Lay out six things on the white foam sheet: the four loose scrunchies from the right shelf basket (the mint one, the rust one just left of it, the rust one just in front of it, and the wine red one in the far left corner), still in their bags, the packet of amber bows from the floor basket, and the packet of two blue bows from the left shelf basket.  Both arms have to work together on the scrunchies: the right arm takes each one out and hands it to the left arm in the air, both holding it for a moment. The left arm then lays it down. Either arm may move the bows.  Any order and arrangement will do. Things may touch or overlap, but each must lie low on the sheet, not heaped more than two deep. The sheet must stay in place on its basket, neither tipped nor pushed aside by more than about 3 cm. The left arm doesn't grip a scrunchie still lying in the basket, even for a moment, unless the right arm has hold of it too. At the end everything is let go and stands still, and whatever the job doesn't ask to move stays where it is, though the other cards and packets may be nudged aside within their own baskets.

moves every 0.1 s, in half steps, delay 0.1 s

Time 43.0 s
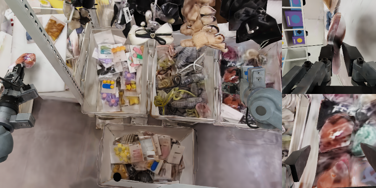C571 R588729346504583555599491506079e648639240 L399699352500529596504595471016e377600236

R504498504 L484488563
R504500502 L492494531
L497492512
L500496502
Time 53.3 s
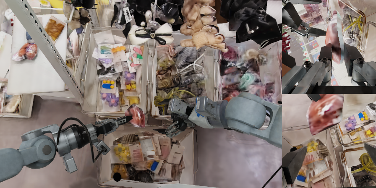C571 R512707304430570517522499597089e646632251 L493703304586527542461590521016e376617237

R621508534502544504500 L379510462478446493490
R620512532500544504500 L378506466480444493490
R623514536502546504500 L378504470479448491490
R623514536502546504500 L378498478481450491490
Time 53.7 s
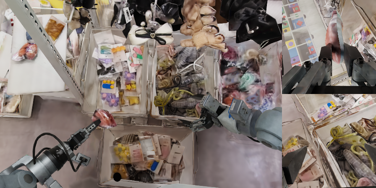C571 R537708313438567540552497586089e653625231 L466703301565530570464593494016e377601240

R622518532500544504500 L377492490486454493490
R625518536502544502500 L378486498487458491490
R629520538502546502500 L379482512489462491490e517450521
R629518536500546504500 L383482522493464492490e517454517
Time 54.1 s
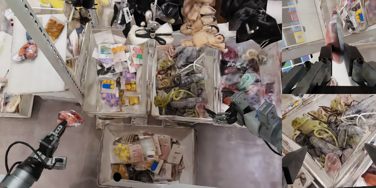C571 R562711323452564560577497564089e655619218 L439701300540534585477594473016e379591243

R631520536500546504500 L393484543499470492490
R629518538502546502500 L400484565505474490490
R625522538500546502500 L412482588511480491490
R621524538500544502500 L424482601515484491490
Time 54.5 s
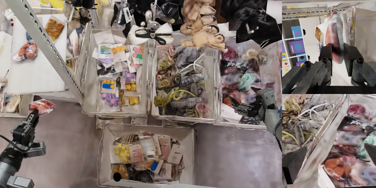C571 R592714333476562574595500531089e655618214 L415698313521531593492595470016e381587243

R597544548492540499500 L453488613514488493490
R576564553484536499500 L478492620510492495490
R542558555484526499500e491566549 L508490628506496498490
R529554548484520497500e489568543 L523492631
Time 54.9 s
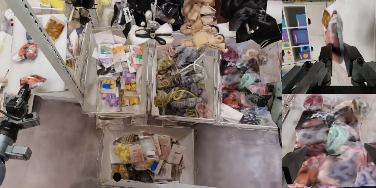C571 R608726343496570572600500506089e654623221 L410699336516526595497596474016e378594240

R512536527490512501500 L528488626
R509516513 L526490619
R508504503 L516490585
L508488558
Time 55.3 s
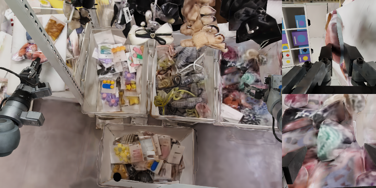C571 R610731347499573569600500501089e653630225 L416698358516525595497597475016e376606237

L502496528
L501496510
hold
hold
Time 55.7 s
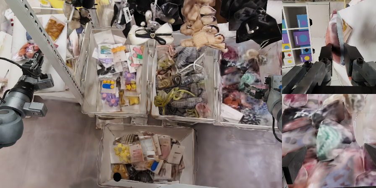C571 R610731347499573569600500501089e653630225 L416698361516525596497597476016e376610237

hold
R498504506 L500502500
R499510512 L500508500
R501524522498498500500 L498516500
R504534532 L498524500
R506532536498498500500 L498526498
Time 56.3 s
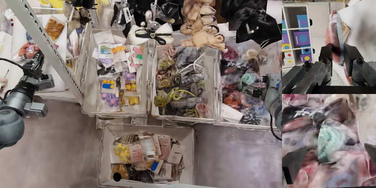C571 R609734350498573568600501502089e652633228 L416699361516524596497597476016e376612237

R506532532 L498524498
R509520521 L498516498
R507512512 L498510496
R507504508502498498460 L500506496500500500519
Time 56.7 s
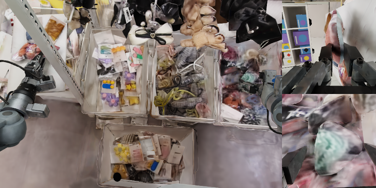C571 R610740355497574567600501503089e650637233 L416702362516524596497597476016e376616237

R502500504502498500460 L500504496500500498519
R502500502500500500460 L500504496500500498515
R504500502500500500460 L500504496498500500505
R500500500500500500460
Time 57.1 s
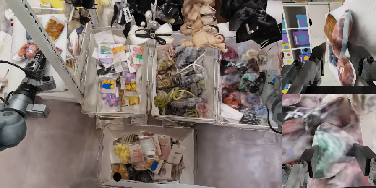C571 R610740355497574568600501503052e650637233 L416703361516524596498597476033e376616237

R500500500500500500460
R500500500500500500460
R500494498 L499500492
R500488496 L499500484
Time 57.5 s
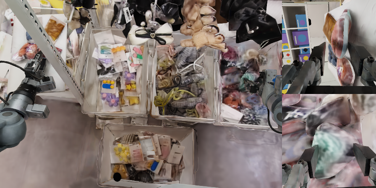C571 R610740355497574568600501503052e651636232 L415703361516524596498597476034e376614237

R501464488504500500490 L498498468
R503442484508500499490 L497494454
R503420478516500499490 L497476448
R498406474522500501490 L497458448
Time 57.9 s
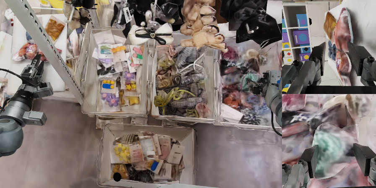C571 R610732353497571571600501503052e652633228 L414701354515524596498597476034e376608237

R496430474518500501490 L501458462
R495454482512500501490e506482464 L504472476
R495478490 L505486488
R502492496 L504494496
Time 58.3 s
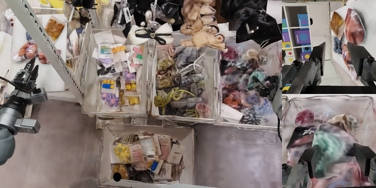C571 R610719349497562578600502503052e654626220 L414694348516525596497597476034e378596239

hold
hold
hold
hold
hold
